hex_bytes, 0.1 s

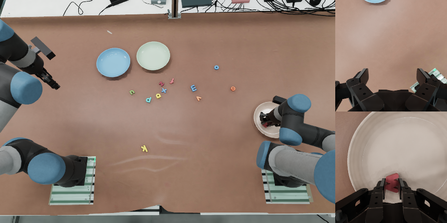R 497 1014 290, 0 100 0, 92 0 -38, 22. L -486 714 388, -2 100 0, 73 2 -68, 85. Camera 1046, -2 94 33, 100 2 0

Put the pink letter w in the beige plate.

7FE800806800800800FFF800800800800800800004
